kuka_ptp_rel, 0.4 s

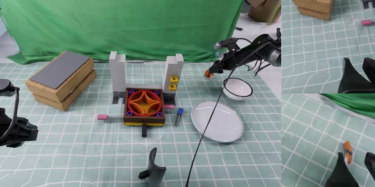R joints -10 140 -120 23 43 -48, 595 -306 67, 52 26 -82, 46 -89 0, 41. L joints -3 47 -39 -1 54 5, 207 278 184, 52 -6 -85, -12 -99 -1, 27. Camera 12 29 517, 69 -2 -73, 1 -100 3

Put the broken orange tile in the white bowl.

R: PTP_REL {A1 0.63, A2 2.01, A3 -0.37, A4 -0.11, A5 -2.69, A6 0.03}
R: GRIP(40.3)
L: GRIP(26.4)
